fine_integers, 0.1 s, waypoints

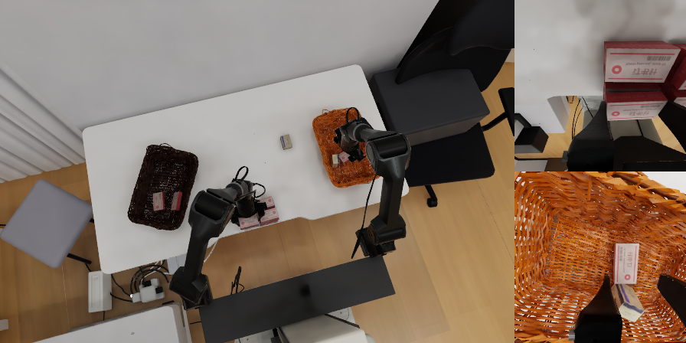R 334 -346 81, -1 -16 -99, -95 -31 6, 61. L 184 81 51, -31 1 -95, -1 -100 -1, 68. Camera -56 113 1428, 28 -8 -96, -26 -97 0
33386,-34591,8135,24384,-17613,1304,6130,18444,8090,5077,-30913,128,4898,6756

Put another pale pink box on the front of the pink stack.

32967,-34658,4327,24291,-17781,1131,6154,18414,8073,5067,-30930,188,4887,2690
